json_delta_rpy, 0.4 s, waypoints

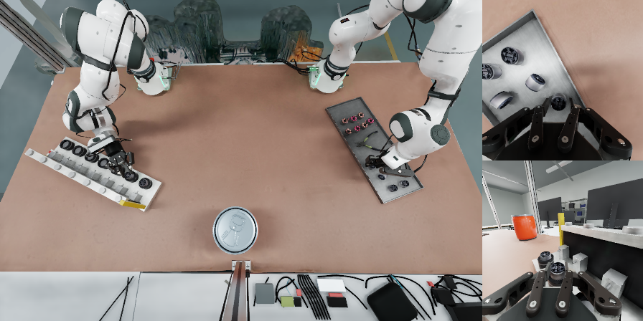R 576 -546 74, 83 51 -22, 51 -86 -3, 35. L 522 679 25, -1 0 -100, -16 -99 0, 50. Camera 818 25 943, -33 -2 -94, 0 100 -2

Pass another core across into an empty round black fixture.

{"right": {"position": {"x": 0.5, "y": -2.0, "z": -13.5}, "rotation": {"roll": -1.8, "pitch": -0.4, "yaw": 0.4}, "grip": 0.00}, "left": {"position": {"x": -0.8, "y": 0.4, "z": -0.3}, "rotation": {"roll": -0.1, "pitch": 0.1, "yaw": -0.1}}}
